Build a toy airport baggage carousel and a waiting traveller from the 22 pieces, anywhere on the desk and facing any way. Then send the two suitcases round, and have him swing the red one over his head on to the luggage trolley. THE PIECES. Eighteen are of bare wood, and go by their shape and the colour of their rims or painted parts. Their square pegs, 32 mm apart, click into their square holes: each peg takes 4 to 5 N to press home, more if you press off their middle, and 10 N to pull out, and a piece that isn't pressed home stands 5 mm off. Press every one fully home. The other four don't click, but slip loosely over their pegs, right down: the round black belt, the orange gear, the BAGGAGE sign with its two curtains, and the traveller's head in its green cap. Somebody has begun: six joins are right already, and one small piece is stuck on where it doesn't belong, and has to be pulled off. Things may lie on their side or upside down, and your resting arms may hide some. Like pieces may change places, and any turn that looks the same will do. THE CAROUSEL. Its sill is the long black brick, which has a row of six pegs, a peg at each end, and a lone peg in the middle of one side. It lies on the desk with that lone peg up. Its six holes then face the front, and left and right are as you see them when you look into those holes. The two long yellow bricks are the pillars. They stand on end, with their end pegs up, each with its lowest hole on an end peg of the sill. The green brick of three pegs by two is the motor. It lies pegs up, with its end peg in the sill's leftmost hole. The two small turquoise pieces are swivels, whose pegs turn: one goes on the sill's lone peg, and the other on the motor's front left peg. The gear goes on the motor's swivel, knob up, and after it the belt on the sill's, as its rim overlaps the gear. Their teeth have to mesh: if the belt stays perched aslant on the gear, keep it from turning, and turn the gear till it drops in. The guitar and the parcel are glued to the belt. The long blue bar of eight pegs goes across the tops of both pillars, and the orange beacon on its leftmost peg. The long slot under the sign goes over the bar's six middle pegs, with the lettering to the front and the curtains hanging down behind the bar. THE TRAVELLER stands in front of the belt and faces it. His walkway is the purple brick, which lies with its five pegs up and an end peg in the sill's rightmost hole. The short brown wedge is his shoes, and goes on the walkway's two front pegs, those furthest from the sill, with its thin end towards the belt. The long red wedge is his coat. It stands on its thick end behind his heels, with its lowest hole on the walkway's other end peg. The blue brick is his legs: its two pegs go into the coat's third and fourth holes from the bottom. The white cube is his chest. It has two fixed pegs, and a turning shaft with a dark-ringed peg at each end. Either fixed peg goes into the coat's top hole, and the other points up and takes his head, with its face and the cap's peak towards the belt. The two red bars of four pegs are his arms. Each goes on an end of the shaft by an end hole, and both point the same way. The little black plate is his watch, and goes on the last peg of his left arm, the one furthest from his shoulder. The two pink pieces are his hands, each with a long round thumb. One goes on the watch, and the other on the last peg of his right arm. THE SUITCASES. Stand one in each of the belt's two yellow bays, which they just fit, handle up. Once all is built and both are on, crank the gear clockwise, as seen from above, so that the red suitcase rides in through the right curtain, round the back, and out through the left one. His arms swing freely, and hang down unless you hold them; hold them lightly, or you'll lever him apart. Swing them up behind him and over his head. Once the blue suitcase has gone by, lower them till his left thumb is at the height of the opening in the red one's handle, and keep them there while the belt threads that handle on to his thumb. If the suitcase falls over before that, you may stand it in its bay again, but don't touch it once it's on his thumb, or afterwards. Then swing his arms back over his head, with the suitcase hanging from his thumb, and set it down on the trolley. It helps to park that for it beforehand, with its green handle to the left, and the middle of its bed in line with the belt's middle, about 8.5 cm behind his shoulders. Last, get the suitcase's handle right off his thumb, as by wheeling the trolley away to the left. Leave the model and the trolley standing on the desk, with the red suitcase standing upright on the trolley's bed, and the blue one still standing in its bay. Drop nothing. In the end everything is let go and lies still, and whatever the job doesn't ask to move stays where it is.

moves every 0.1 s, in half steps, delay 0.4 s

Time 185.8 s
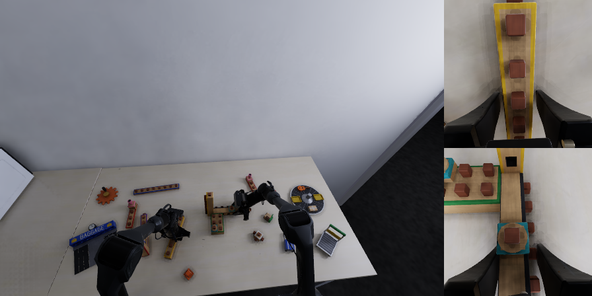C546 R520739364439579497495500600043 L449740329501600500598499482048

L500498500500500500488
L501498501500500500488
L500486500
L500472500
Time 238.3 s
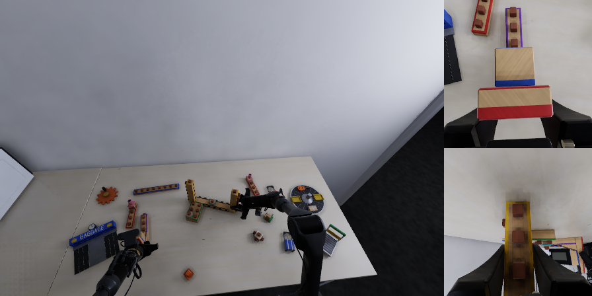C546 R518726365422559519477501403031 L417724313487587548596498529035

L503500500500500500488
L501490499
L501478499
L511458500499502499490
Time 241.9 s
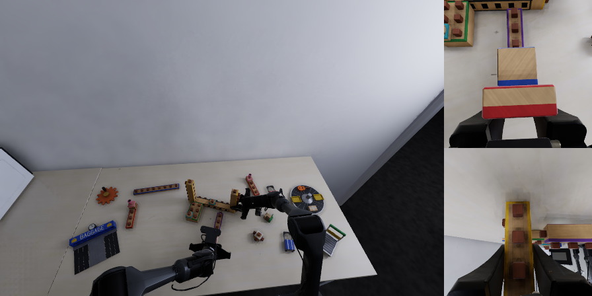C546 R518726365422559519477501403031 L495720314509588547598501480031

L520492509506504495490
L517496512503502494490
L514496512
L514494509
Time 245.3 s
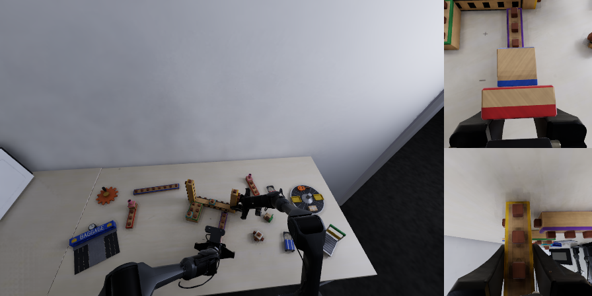C546 R518726365422559519477501403031 L500724316512587548598499478031

R500494500 L501494501
R500496500 L501494501
R500496500 L501494501
R500494500 L501494501
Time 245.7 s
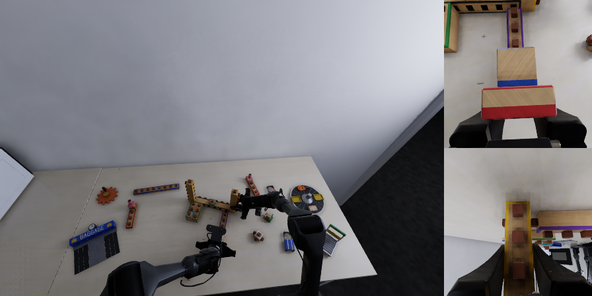C546 R518726365422559519477501403031 L500724317512587548598499478031

R500494500 L501494501
R500494500 L501494501
R500496500 L500496500
R500496500
R500496500
R500496500
R500496500
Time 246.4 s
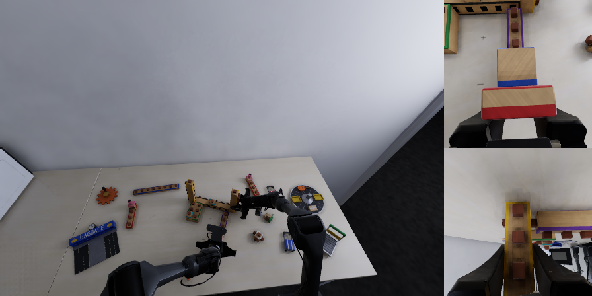C546 R518726365422559519476501403031 L501724317512587548597499478031

R500496500
R500496500
R500496500
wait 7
R501500501 L497500500
R501502501499500501490 L496498501
L497498500
L496500498
L496502498
L496504498
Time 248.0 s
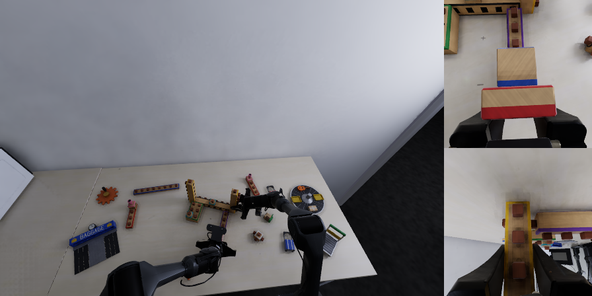C546 R518726365422560519476500403031 L501723317513587548597498478031

L496504498
L496504498
L496504498
L496504498
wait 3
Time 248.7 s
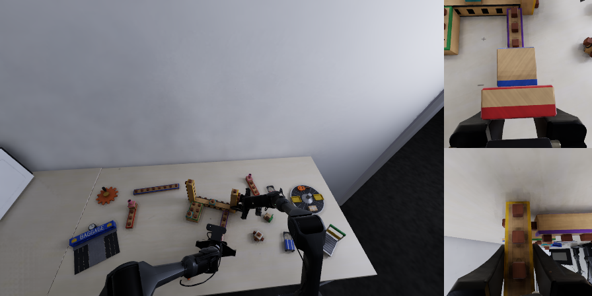C546 R519726366422560519476500403031 L501723318513587548597498478031

hold
L503502506
R501500501 L504504510
L507506516
L509506516
L512504510
L511500506
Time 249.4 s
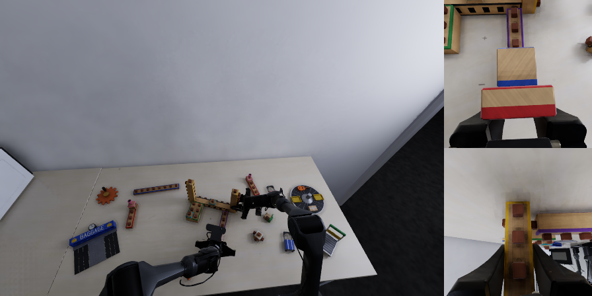C546 R519726366422559519477500403031 L500723318512587548598498478031

L511500506
L511500506
L511500506
L511500506
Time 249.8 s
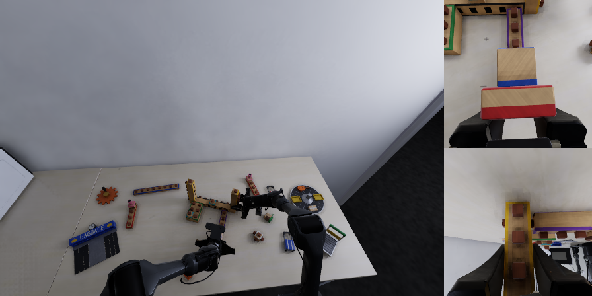C546 R519726366422559519477500403031 L500724319512587548598499479031

L511500506
L510500505
L507500504
L506500503
L504500502
L504500502
L504500502
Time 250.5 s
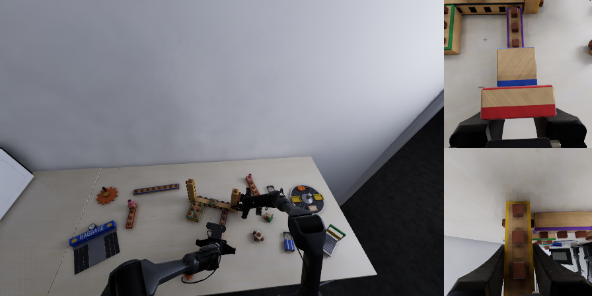C546 R519726366422560519476500403031 L500724319512587548598498479031

L504500502
L504500502
L504500502
L504500502
L504500502
L504500496
L505498490
L505498485
L505496482
L502496484
L498498486
L493498490
L493498490
L493498490
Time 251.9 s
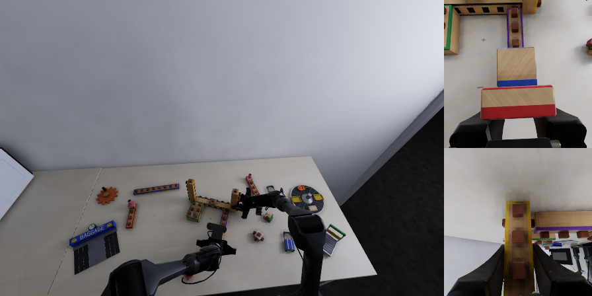C546 R519726366422560519476500403031 L502724319513587548597498477031

L493498490
L492498491
L492498491
L490498493
L490498493
L490498493
L492498494
